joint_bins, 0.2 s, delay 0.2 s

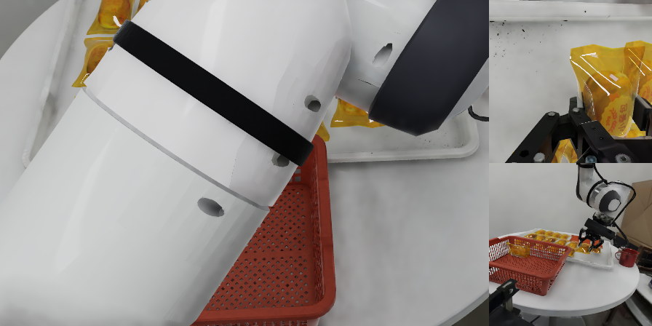R joints -34 59 21 -86 2 139 -31, 675 -124 62, 5 36 -93, -15 93 35, 50. Camera -97 -209 855, 61 21 -76, 19 -97 -12

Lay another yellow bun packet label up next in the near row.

128 130 128 129 127 129 128 46
